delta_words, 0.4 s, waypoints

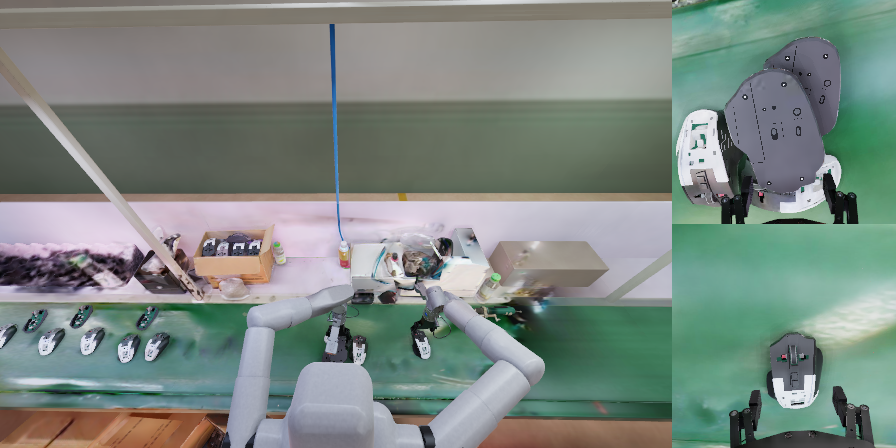R 355 1157 494, 0 100 -1, 99 0 11, 69. L -8 1188 473, -3 98 -18, -98 0 20, 69. Camera 1254, -1 71 70, 100 2 0

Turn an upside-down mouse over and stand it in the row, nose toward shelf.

R right 1 up 5 away 1 tipaway 0 open 1 L right 1 down 10 near 4 tipaway 0 close 3
